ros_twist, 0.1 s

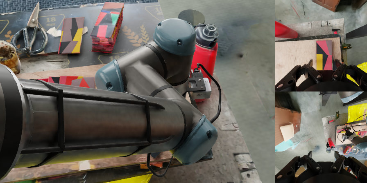R 375 -368 415, 49 0 -87, 1 100 1, 87. L 444 -65 13, 0 1 -100, -100 -7 0, 88. Camera 1 5 716, 63 -1 -78, -1 -100 0

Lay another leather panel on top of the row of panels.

right_twist: {linear: {x: 0.000, y: 0.000, z: 0.000}, angular: {x: 0.00, y: 0.00, z: 0.00}}
right_gripper: {position: 0.087}
left_twist: {linear: {x: -0.003, y: 0.001, z: 0.001}, angular: {x: -0.02, y: 0.01, z: -0.06}}
left_gripper: {position: 0.053}
